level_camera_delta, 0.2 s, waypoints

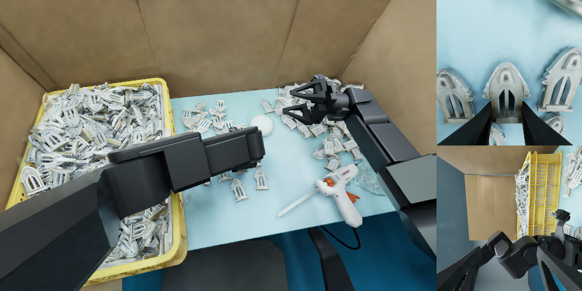R 192 392 362, -100 1 8, 1 100 0, 66. L 72 617 272, 1 100 0, 97 -1 26, 34. Base. Camera 635, 0 86 50, 100 1 0

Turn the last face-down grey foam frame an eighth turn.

R500500500500500500501 L499503497499500500488 B500500500
